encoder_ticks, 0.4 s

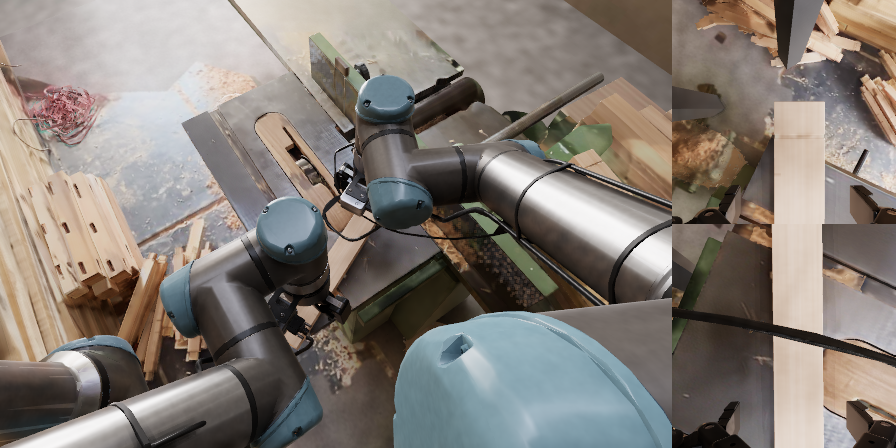R joints 96 -78 120 -132 -90 38, 463 -68 50, 0 0 -100, 53 85 0, 88. L joints 31 -99 142 -133 -90 -27, 280 45 49, 0 0 -100, 52 85 0, 88. Camera 89 -4 755, 44 0 -90, 0 -100 -1
3140,1161,3410,552,1022,2478,88,2404,917,3663,537,1024,1741,88

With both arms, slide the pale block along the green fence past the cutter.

3140,1206,3423,494,1023,2480,83,2412,982,3690,445,1024,1751,84
